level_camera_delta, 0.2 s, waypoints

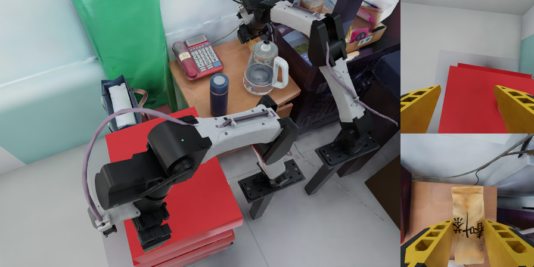R 170 830 956, -13 87 47, 90 -10 43, 44. L -157 590 142, -42 88 -23, -50 -1 87, 90. Camera 916, -3 86 51, 100 4 0

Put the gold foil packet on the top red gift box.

R478437484512497507497 L502499500499500500501
